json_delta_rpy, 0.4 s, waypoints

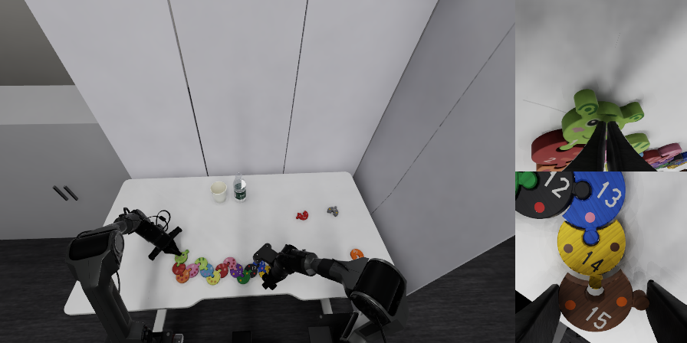R 198 -102 34, 13 12 -98, 66 -75 -1, 60. L 303 268 27, -19 -51 -84, 67 -69 27, 0. Camera -81 -15 880, 69 -4 -72, -5 -100 1

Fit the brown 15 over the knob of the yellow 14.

{"right": {"position": {"x": -2.1, "y": -1.9, "z": -6.0}, "rotation": {"roll": -0.2, "pitch": 0.4, "yaw": 0.3}, "grip": 0.50}, "left": {"position": {"x": -2.2, "y": 1.8, "z": -4.0}, "rotation": {"roll": 0.9, "pitch": -0.4, "yaw": -0.2}}}
